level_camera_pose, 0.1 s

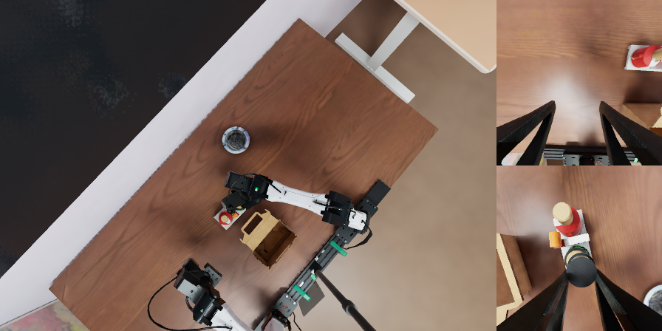R -43 1226 32, -32 92 -22, -55 1 84, 36. L -169 1163 -235, -18 97 16, 67 1 74, 60. Camera 1345, -1 99 13, 100 1 0
R489806258468592478445501584036 L458791191482597516567501574060

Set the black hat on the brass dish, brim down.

R489808256469592475443503582025
